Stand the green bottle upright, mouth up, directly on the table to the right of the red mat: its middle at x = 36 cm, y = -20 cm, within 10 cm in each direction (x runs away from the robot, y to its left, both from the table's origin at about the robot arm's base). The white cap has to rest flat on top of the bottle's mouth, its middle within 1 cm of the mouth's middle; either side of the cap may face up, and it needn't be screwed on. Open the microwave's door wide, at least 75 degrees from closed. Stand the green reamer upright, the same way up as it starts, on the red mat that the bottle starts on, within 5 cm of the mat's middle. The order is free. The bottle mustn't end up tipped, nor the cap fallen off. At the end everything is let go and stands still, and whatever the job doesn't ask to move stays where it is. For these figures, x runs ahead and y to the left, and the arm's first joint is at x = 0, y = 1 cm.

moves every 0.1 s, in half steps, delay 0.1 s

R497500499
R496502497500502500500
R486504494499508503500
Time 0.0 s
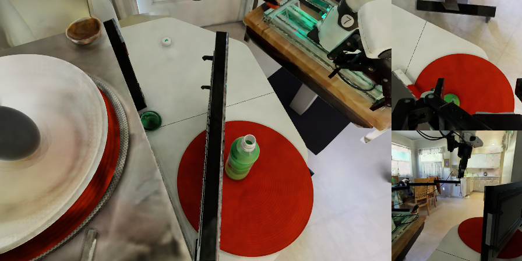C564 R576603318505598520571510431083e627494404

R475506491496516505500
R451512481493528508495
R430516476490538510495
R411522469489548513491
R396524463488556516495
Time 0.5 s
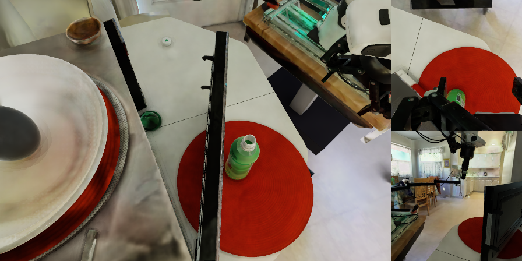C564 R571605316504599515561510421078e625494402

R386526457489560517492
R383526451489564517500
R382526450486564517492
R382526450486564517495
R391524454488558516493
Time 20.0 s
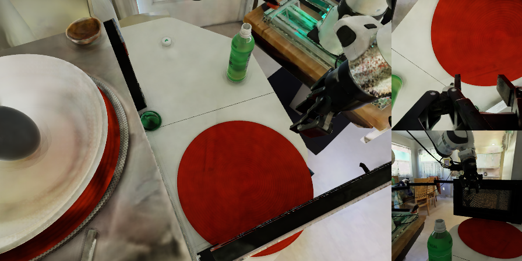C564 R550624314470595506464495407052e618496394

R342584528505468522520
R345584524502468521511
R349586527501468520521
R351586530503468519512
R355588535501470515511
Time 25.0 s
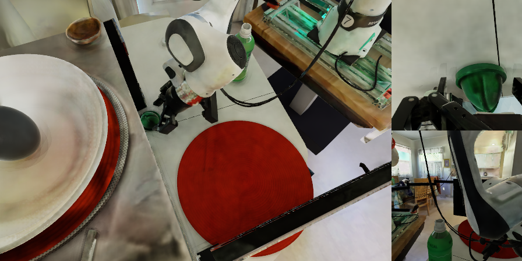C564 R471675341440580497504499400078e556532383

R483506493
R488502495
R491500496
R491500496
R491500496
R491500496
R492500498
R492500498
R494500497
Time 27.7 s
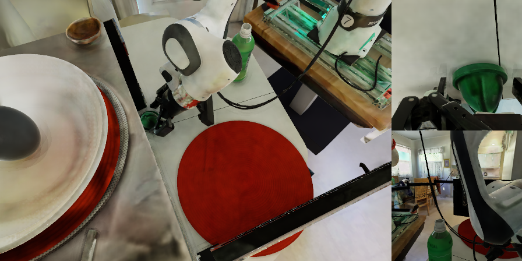C564 R469675340439579497505500400078e555534383

hold
R498500501
R496500500
hold
hold
R500502500500502500460
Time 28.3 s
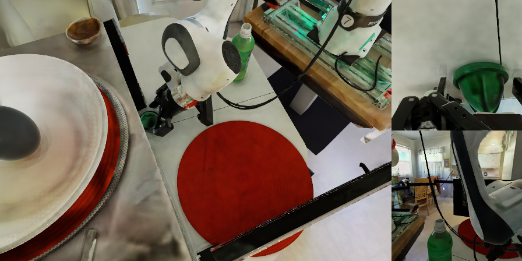C564 R468675340439579497504500400078e555535383

R500502500500502500460
R500500500500500500460
R500500500500500500460
R500500500500500500460
R500500500500500500460
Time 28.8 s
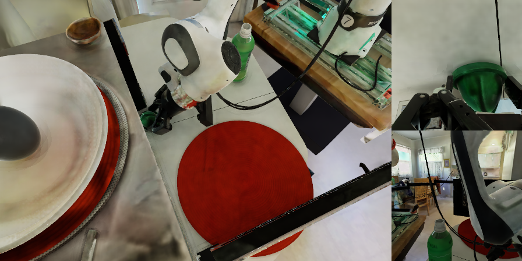C564 R468675340439579498504500400062e555535383

R500500500500500500460
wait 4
R504498500
R507498501
R526488502
R544478506
R580466498500496500490
R612452492500494500490
R635446464499482503490
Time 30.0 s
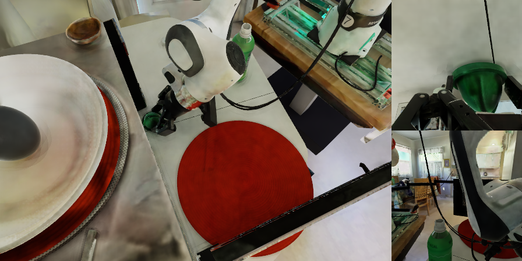C564 R474675338440580497506500400062e557532383

R647444439500470504490
R654448419498462505490
R654454411498458505490
R651458405500458504490
R648460404500458504490
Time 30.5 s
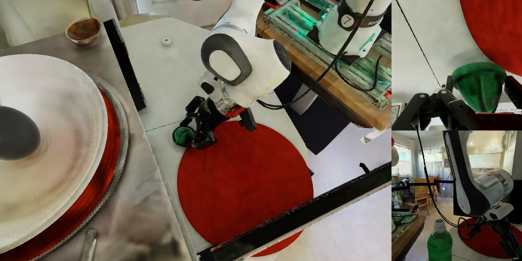C564 R498670323443580483527499404062e564524381

R647462405499456507490
R643464407499456507490
R637470413499458507490
R632476416500460504490
R604498440500468504490
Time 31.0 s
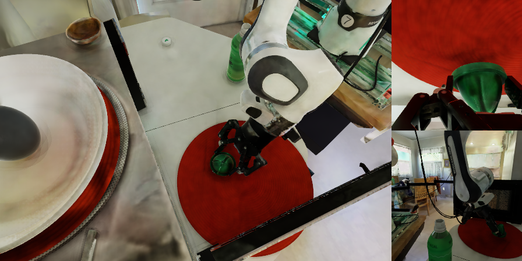C564 R524667301450580468552498415062e570520376

R577522461501478506490
R547540486501486506490
R530554497502494504490
R520548503
R514536501e480524493
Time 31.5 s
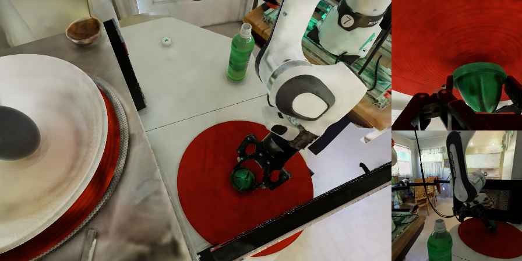C564 R536671294452579463561500421062e571522372

R510520497e489514497
R506508494
hold
hold
hold
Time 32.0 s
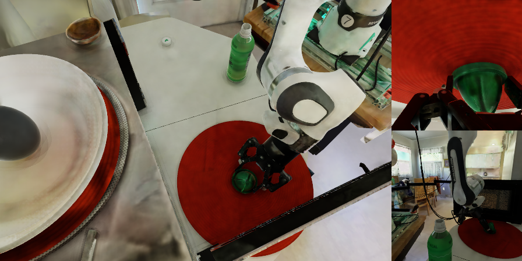C564 R537674293451579463561501420062e569525371

R504502503
R504502503
R504502503
R504502503
R504502503
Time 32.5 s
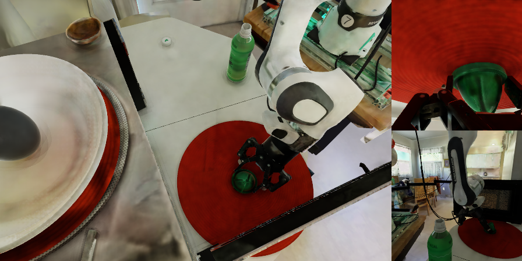C564 R537675293451579462562501422062e568525371

R505500504
R505500504
R505500504
R505500504
R505500504
R505500504
R505500504
R505500504
R505500504
R505500504
R504500503500498500521
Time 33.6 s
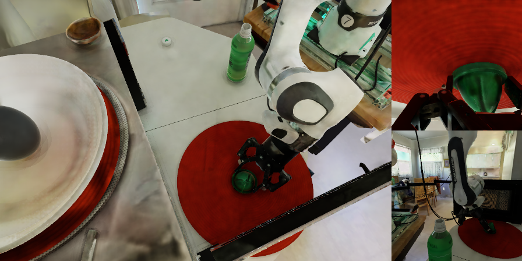C564 R537675293452579462562500421062e568525371

R502500504500500500521
R502500504500500500521
R497498499500500500514
R491494496498500501505
R487492493
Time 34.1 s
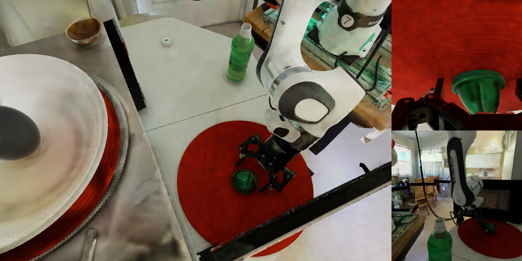C564 R539676295453580462562500422083e568525371

R487492493
R489492492
R489492492
R489492492
R491492491
R491492491
R492490493
R494488494
R504472503
R512456509
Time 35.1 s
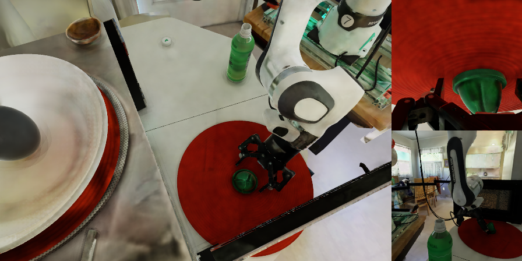C564 R539675295453579462562499422083e569524372

R525432525
R533412541
R521408561501512502500
R505410577502526504500
R476428590502544504500
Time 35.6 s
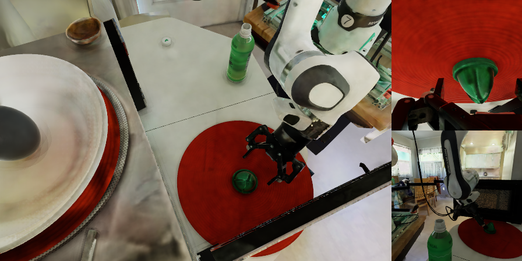C564 R542667299452579462561499421083e574517375

R454444597503556505500
R431460605503566505494
R417470612504570507494e525474530
R410474616504572507493
R409476617504574507500
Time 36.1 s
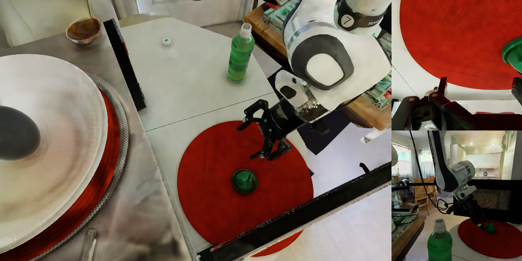C564 R531659318439578485524501403077e582509381

R413478613503574505500
R415478609505574504500
R419480607505572504495
R417480604505572504495
R418484601503572505495
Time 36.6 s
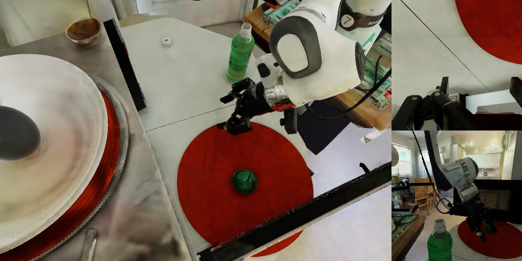C564 R518657338437576514481502402071e581508384

R418490601502572504500
R420498604502574504500
R420508609501578502500
R420518618501568502500
R419524623500558500500
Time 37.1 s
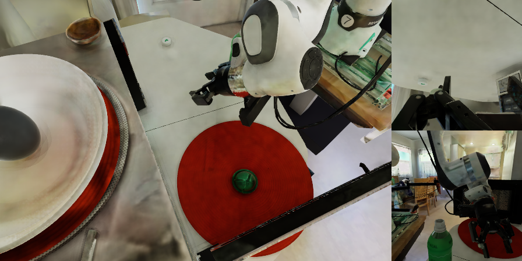C564 R504654360447573543439501421068e577510387

R420530634500552500500
R420532643500550500500
R422534646500548500500
R425536647500548500500
R431538634500544500500e446548518
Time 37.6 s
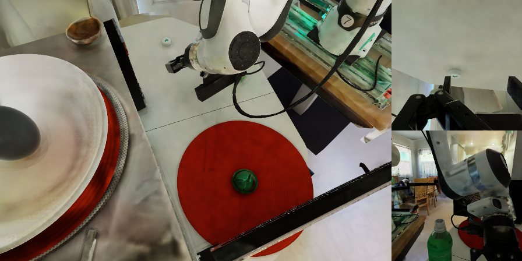C564 R490658389461572558417500444068e569515393

R439540623499542498500e447550515
R448536594499534498500
R455532568497526499500
R464524540496516497500
R470518521496512497500
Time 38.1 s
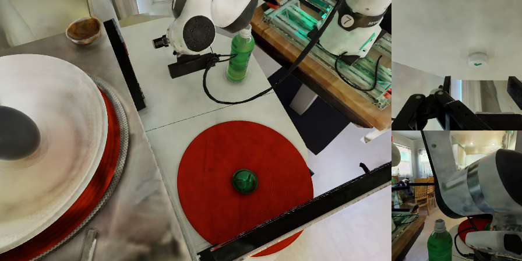C564 R482663412474571566407500464068e562520398

R478512505496506497500
R482508496496504497500
R486506494
R487506493
R487506493
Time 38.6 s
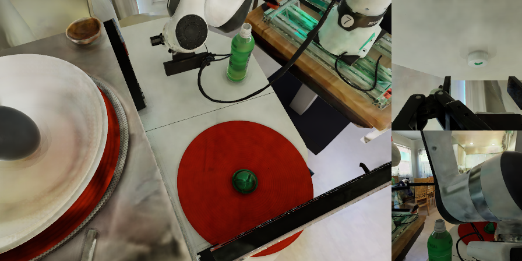C564 R480664414476571566406499467068e560522399

R487506493
R488506495
R491504496
R494504497
R498502496
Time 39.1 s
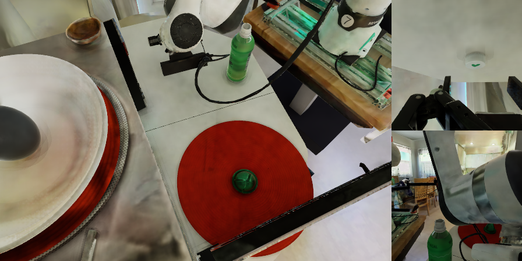C564 R479665414478572566405499468068e559523399

R498500496
R500500496
R500498496
R500498496
R500498496
R500498496
R500498496
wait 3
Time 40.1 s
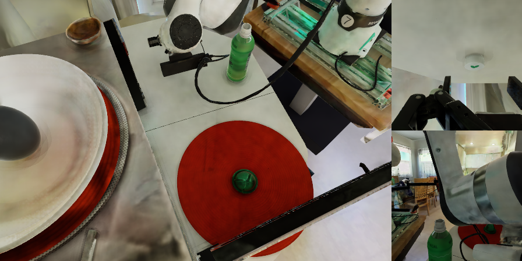C564 R479665413478572566405500468068e559523398

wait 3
R501502502
R499504503
R499516507500500500495
R498528513500500500495
R494540523500500500494
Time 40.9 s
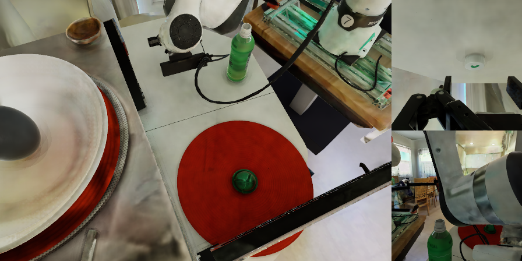C564 R479665414478572566405500468063e559524398

R489550531
R484550534
R480546531
R483536523
R483526516
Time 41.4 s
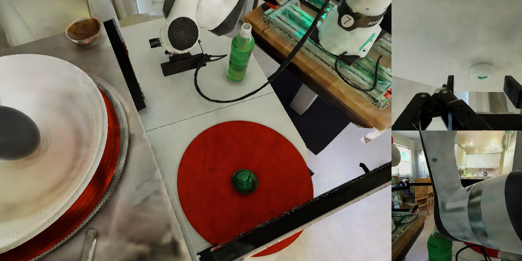C564 R479672419480572566405502468061e556528399

R487518509
R489512506
R490508503
R491508505
R493508504
R493508504
R493508504
R493508504
R493508504
R493508504
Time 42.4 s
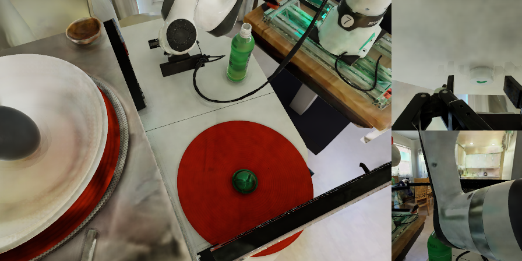C564 R478673420479572566405502468061e554530399

R495508503
R498508501
R499504498
hold
R500500496
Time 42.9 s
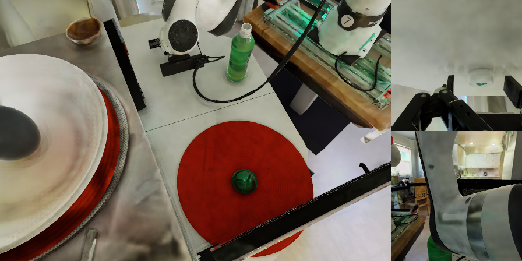C564 R477675421478572566405500468061e554530400

R500500496
hold
hold
hold
hold
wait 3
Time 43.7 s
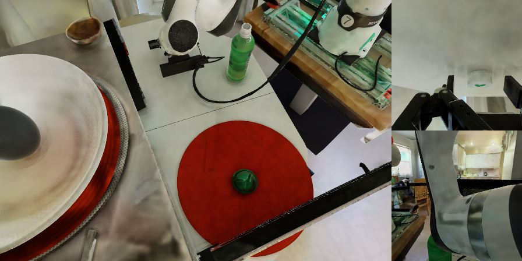C564 R477675420478572565405500468061e554530400

R501498502502500499460
R501498502502500499460
R501498502502500499460
R501498502502500499460
R501498502502500499462
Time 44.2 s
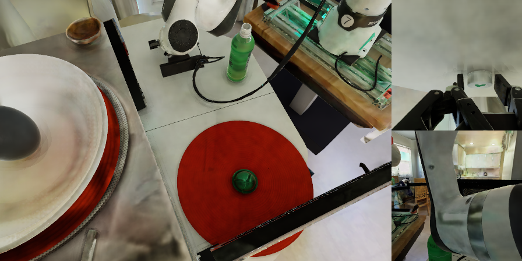C564 R477675420478572565405500468035e554530400

R501498502502500499470
R501498502502500499470
R501498502502500499470
hold
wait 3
R501496497
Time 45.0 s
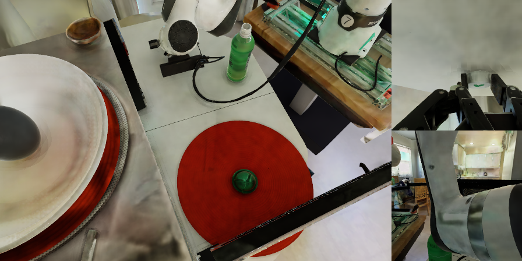C564 R477675421478572566405500468030e554530400

R502494495
R507480483
R512466471
R526434456
R543404445
